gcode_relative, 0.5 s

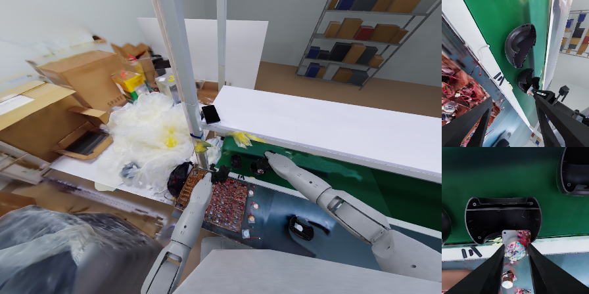R 597 -251 98, 12 -5 -99, -38 -93 0, 34. L 550 6 141, 51 -59 -63, 50 -39 77, 63. Base. Camera 161 60 959, 60 0 -80, 0 -100 0

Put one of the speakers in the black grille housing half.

T1 G91 G1 X15.9 Y7.0 Z-4.2 A0.1 B0.2 C-0.1 S27.8
T2 G91 G1 X0.0 Y0.0 Z0.0 A0.0 B0.0 C0.0 S64.3
